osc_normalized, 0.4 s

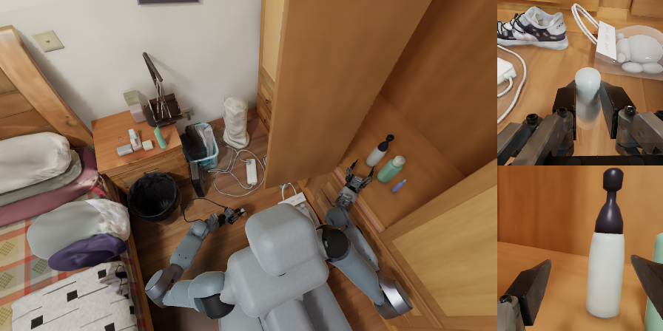R 245 -603 630, 52 -82 22, -85 -51 11, 72. L 415 -45 204, 17 -90 -39, -98 -19 3, 20. Camera -100 143 1632, 47 -21 -86, -40 -92 0

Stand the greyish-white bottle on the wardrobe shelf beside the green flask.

[-0.044, 0.296, -0.061, -0.179, 0.065, 0.181, -0.32, -0.052, -0.238, 0.164, -0.077, -0.017, -0.055, 1.00]
